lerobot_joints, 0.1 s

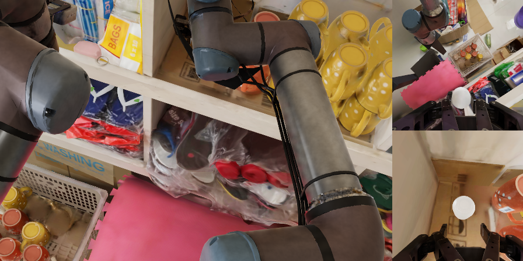R joints 99 -73 76 -114 -98 201, 677 -71 60, 35 -7 -94, -21 -98 0, 69. L joints 61 -99 74 -65 -90 22, 406 208 211, 0 0 -100, 77 64 0, 37. Camera 8 -2 854, 48 -6 -88, 3 -100 8
{"right_j1.pos": 99.4, "right_j2.pos": -72.7, "right_j3.pos": 76.4, "right_j4.pos": -113.7, "right_j5.pos": -97.6, "right_j6.pos": 200.6, "right_grip.pos": 79, "left_j1.pos": 61.4, "left_j2.pos": -98.6, "left_j3.pos": 74.0, "left_j4.pos": -64.8, "left_j5.pos": -89.8, "left_j6.pos": 22.2, "left_grip.pos": 43}

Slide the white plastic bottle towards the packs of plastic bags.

{"right_j1.pos": 98.9, "right_j2.pos": -71.0, "right_j3.pos": 74.7, "right_j4.pos": -113.9, "right_j5.pos": -97.4, "right_j6.pos": 200.1, "right_grip.pos": 80, "left_j1.pos": 61.4, "left_j2.pos": -98.6, "left_j3.pos": 74.0, "left_j4.pos": -64.8, "left_j5.pos": -89.8, "left_j6.pos": 22.2, "left_grip.pos": 0}
